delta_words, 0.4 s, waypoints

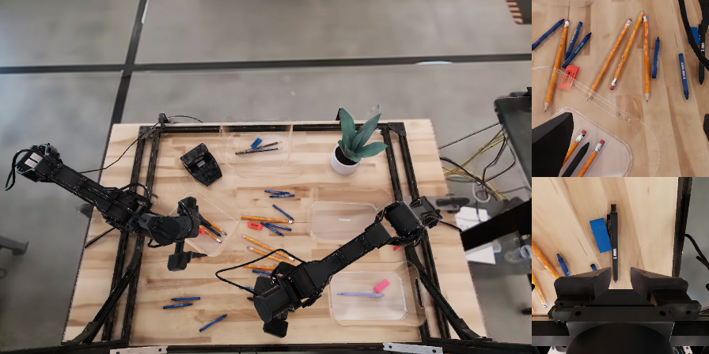R 5 974 57, -32 94 -13, -24 -21 -95, 24. L -179 856 211, 69 73 -5, -5 -3 -100, 79. Camera 1033, -2 91 42, 100 2 0

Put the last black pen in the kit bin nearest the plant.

R left 18 down 15 away 8 cw 1 tipright 1 open 1 L right 0 open 1
